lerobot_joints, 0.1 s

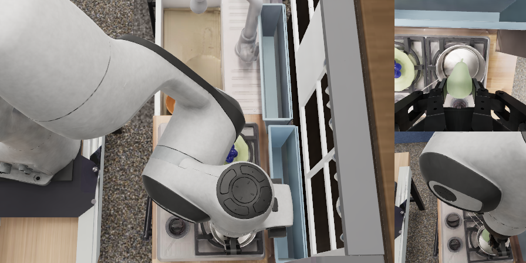R joints -27 -1 2 -153 1 152 -73, 376 -177 102, 0 1 -100, 3 -100 -1, 36. Camera 318 -285 1027, 0 29 -96, 100 -1 0
{"j1.pos": -27.0, "j2.pos": -0.9, "j3.pos": 1.7, "j4.pos": -153.3, "j5.pos": 1.0, "j6.pos": 152.3, "j7.pos": -73.2, "grip.pos": 42}

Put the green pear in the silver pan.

{"j1.pos": -26.6, "j2.pos": 3.9, "j3.pos": 1.9, "j4.pos": -151.0, "j5.pos": -0.8, "j6.pos": 154.8, "j7.pos": -69.5, "grip.pos": 0}
